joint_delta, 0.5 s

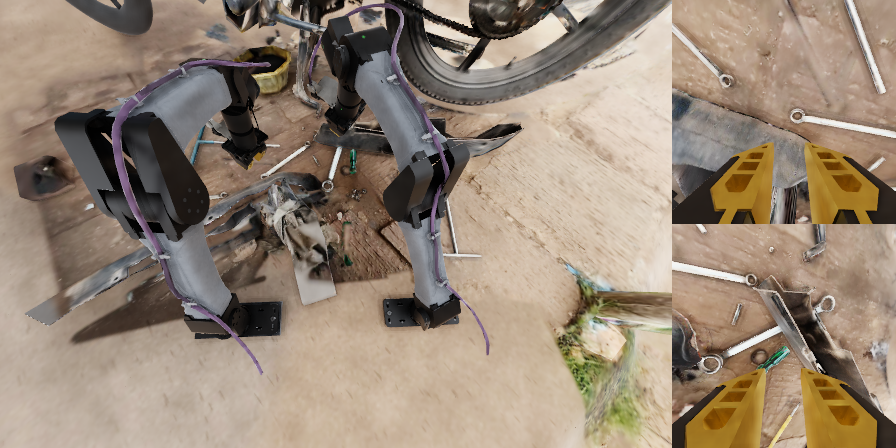R joints 23 144 153 -77 6 -29, 520 -43 166, 39 4 -92, 72 -64 27, 30. L joints -5 128 110 -72 -10 -59, 438 230 109, 3 18 -98, 81 -58 -8, 26. Camera 60 3 589, 33 -3 -94, -4 -100 2

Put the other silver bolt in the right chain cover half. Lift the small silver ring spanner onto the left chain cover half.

R566480352604448776501 L739451479508572471507
